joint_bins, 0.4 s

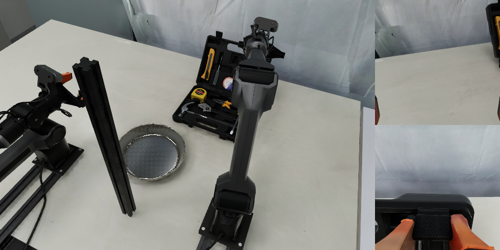R joints 10 120 -99 -27 25 34, 589 -220 206, 79 -3 -62, -4 -100 -1, 27. L joints -4 2 -1 1 12 2, 164 276 209, 97 -15 -18, -16 -98 -7, 100. Camera -360 -310 797, 62 25 -74, 39 -92 2

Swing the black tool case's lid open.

123 159 105 117 108 136 62 128 128 128 128 128 128 255
